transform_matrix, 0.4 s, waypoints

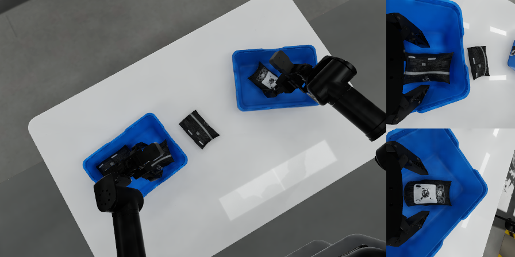R 537 -326 20, 37 18 -91, 42 -91 -1, 100. L 483 203 18, 1 -41 -91, -100 -3 0, 100. Camera 365 109 1167, 13 -7 -99, -48 -87 0
right matrix: 0.828 0.418 0.373 0.537 0.378 -0.909 0.177 -0.326 0.413 -0.005 -0.911 0.020; gripper: 0.100
left matrix: 0.027 -1.000 0.011 0.483 -0.913 -0.029 -0.408 0.203 0.408 0.001 -0.913 0.018; gripper: 0.100

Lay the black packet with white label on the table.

right matrix: 0.830 0.417 0.371 0.536 0.377 -0.909 0.177 -0.326 0.411 -0.007 -0.912 0.011
left matrix: 0.027 -1.000 0.012 0.484 -0.912 -0.030 -0.408 0.203 0.408 0.000 -0.913 0.011
